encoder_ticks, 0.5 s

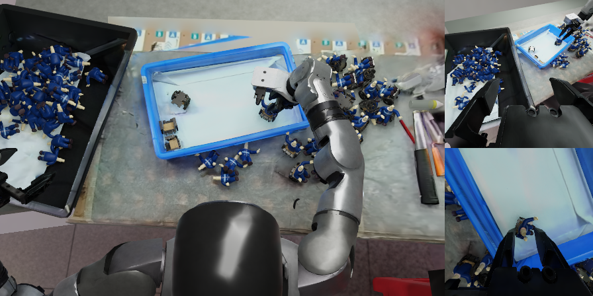R joints -77 -28 53 55 7 25 71, 374 -87 63, 5 36 -93, 98 -18 -2, 29. L joints 40 68 84 -3 -37 49 -86, 162 345 247, 70 -40 -58, -47 -88 5, 81. Camera -13 6 899, 31 2 -95, 4 -100 0
1167,1733,2656,2672,2125,2334,2859,29,2505,2824,3006,2010,1628,2602,1068,81

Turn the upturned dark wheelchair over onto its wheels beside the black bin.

1173,1693,2648,2594,2132,2366,2863,60,2474,2820,2969,1952,1607,2641,1128,54
